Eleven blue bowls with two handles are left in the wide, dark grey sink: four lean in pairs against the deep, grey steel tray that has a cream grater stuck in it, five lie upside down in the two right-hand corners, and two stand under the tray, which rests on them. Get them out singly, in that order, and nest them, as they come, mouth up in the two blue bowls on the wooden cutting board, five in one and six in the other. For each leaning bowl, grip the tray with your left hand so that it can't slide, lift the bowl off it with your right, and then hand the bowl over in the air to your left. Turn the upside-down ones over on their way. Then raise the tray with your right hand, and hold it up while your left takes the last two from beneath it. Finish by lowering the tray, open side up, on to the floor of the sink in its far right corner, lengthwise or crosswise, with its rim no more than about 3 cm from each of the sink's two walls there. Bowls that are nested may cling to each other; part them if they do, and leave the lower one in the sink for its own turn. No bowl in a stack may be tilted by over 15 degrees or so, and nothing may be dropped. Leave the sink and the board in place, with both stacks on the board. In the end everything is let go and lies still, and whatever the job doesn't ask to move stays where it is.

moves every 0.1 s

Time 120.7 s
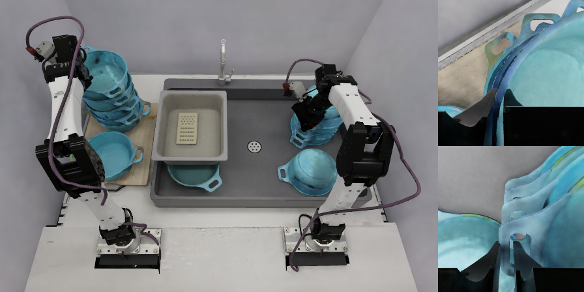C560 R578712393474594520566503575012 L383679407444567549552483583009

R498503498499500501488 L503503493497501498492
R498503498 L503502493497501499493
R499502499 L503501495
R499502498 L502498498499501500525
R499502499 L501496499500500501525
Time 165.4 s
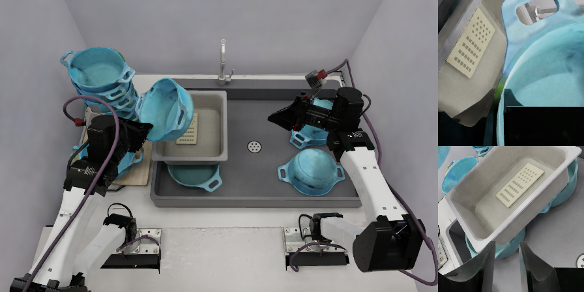C560 R539668374416520550553547571022 L446672367508546588546420538009

R518538511496503485500 L469513481494499514492
R519539511496503484500 L471512480494501514492
R520540511496502483500 L472513480493502514492
R523543514495502481500 L465514479493501515492
R525547514494502480500 L460514479493500516492
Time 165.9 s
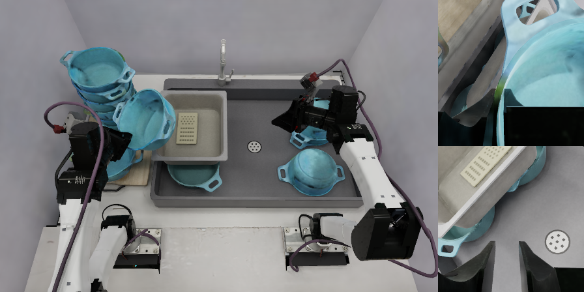C560 R545679378422536552563537568022 L430676361492551586555431547009

R526548513493502479500 L462515480492502517492
R526546511494501479500 L466517482491503516492
R527544511494500479500 L467518485491504516492
R527542510493499480500 L467520489490504515492
R527542510493499480500 L466521491490504515492
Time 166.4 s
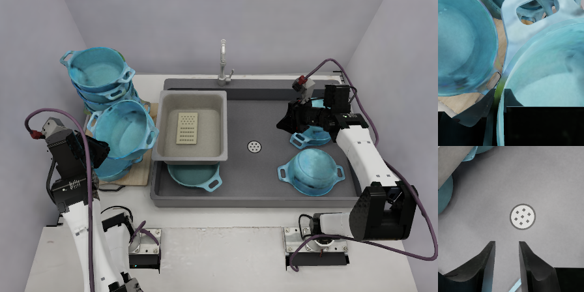C560 R552691383434555550571525566022 L412680355474553580564447556009

R528541508492499480500 L465521496490504514492
R528539507492498480500 L464520501491504514492
R528537506491497480500 L461517506493504514492
R521529503493497485500 L473509507496505511492
R522530501491497485500 L472507511497504511492
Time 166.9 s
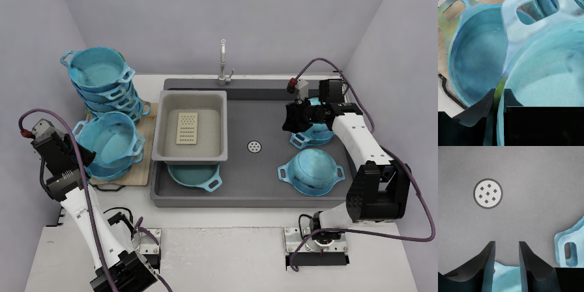C560 R559701387447571546574513566022 L398689353464560572569465564009

R524531500490496484500 L470507514498504512492
R525532503490496483500 L466509515498502512492
R530537503487495481500 L462514515497500513492
R533539500486494479500 L462517516497500513492
R528531498488495483500 L472512512498500510492
